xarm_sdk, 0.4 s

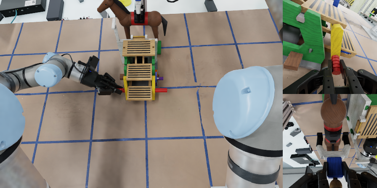R 795 -5 327, 6 70 -71, -100 9 0, 35. L 525 110 56, -24 -86 -45, -91 4 42, 20. Camera 175 -20 791, 40 4 -91, -2 -100 -5
right.set_servo_cartesian([795.4, -5.1, 326.9, -179.6, 44.4, -94.7])
right.set_gripper_position(339)
left.set_servo_cartesian([524.6, 110.5, 55.8, 137.3, -52.1, -56.2])
left.set_gripper_position(194)

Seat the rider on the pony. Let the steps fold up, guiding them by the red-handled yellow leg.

right.set_servo_cartesian([794.7, -3.9, 307.7, -180.0, 44.2, -94.9])
right.set_gripper_position(1)
left.set_servo_cartesian([524.7, 110.6, 55.8, 137.1, -52.0, -56.1])
left.set_gripper_position(3)
